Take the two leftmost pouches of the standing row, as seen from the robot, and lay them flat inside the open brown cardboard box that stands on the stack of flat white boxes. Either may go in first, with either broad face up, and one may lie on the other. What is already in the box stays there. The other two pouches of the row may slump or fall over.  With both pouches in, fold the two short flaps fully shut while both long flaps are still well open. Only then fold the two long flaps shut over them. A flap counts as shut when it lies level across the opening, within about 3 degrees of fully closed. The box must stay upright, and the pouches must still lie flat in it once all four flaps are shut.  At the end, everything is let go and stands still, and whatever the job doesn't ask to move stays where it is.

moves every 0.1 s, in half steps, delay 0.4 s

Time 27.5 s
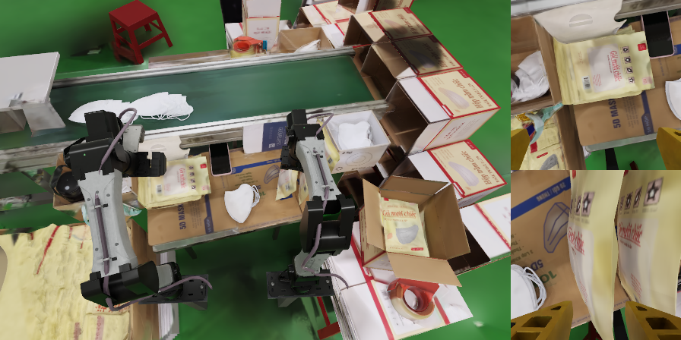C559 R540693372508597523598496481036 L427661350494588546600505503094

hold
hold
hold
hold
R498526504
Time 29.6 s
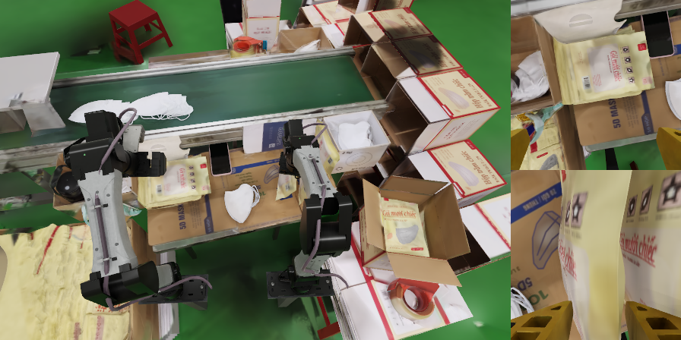C559 R540703374512595528597494478036 L427661350494588546600505503094

R505520504
R504516502
R502508501
hold
R497502501500498500463
R497502501500498500463
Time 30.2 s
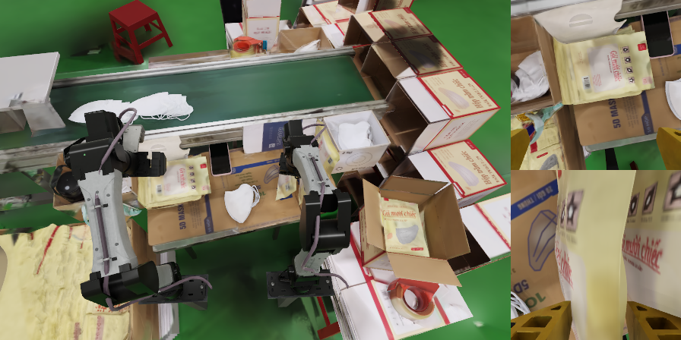C559 R541705375513596526597493477036 L427661350494588546600505503094

R498502499500498500485
R504502495499500497489
R504502495497500497489
R504502495497500497489
R502472496
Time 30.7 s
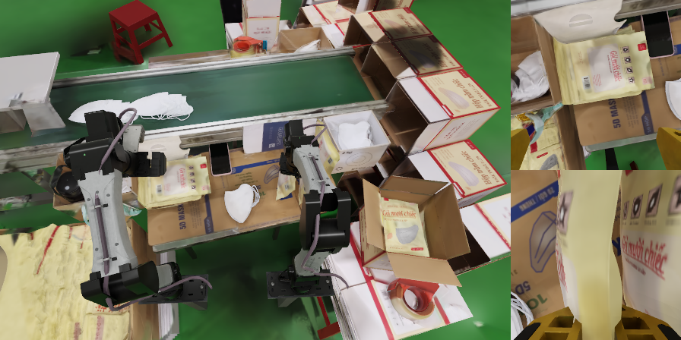C559 R540705376511596527597495477012 L427661350494588546600505503094

R499442497
R489400504499500487490
R483368519503500479492
R473346525518500484492
R474346523527504493492
R481346507530508496492
R486346496529508498492
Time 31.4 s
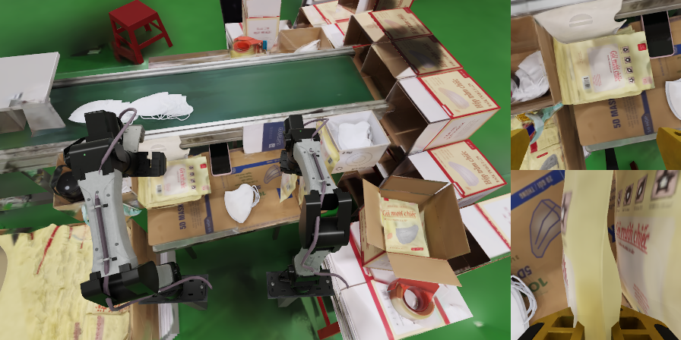C559 R540697373513597520597491479009 L427661350494588546600505503094

R511356481531506494492
R536366468531504490492
R557394456524502485492
R571404451525500483492
R579412446522498479492
